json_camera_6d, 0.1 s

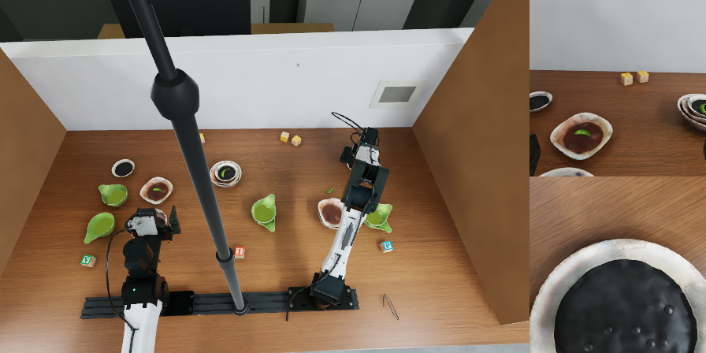R 395 -59 1215, 22 10 97, 89 39 -24, 100. L -334 106 889, -7 -78 62, 100 -6 3, 101. Camera 995, 2 -56 -83
{"right": {"position": [0.395, -0.059, 1.215], "rotation": [0.408, -0.913, 0.008, 0.887, 0.395, -0.239], "gripper": 0.100}, "left": {"position": [-0.334, 0.106, 0.889], "rotation": [-0.010, -0.617, -0.787, 0.998, -0.058, 0.033], "gripper": 0.101}}

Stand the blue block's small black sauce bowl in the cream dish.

{"right": {"position": [0.395, -0.054, 1.219], "rotation": [0.408, -0.913, 0.016, 0.887, 0.392, -0.243], "gripper": 0.101}, "left": {"position": [-0.334, 0.106, 0.889], "rotation": [-0.009, -0.617, -0.787, 0.998, -0.057, 0.033], "gripper": 0.101}}
